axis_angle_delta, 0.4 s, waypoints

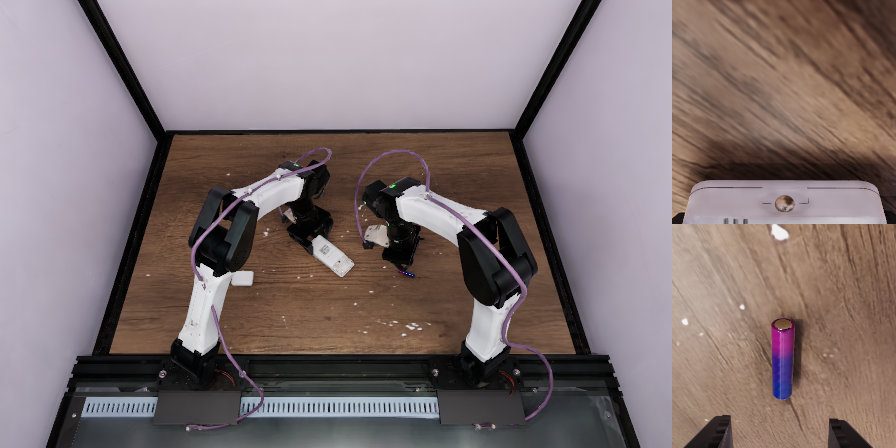R 255 -164 65, -9 -20 -98, 93 -37 -1, 31. L 332 55 18, -20 -22 -96, 74 -67 0, 53. Camera -177 -1 946, 52 1 -85, 0 -100 -1

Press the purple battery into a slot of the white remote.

right position: 0.0 0.0 -1.0; rotation: 0.52 -0.55 -0.66 0.4; gripper: 3.0
left position: -0.1 0.0 0.0; rotation: 0.24 0.97 -0.01 0.3; gripper: 1.2
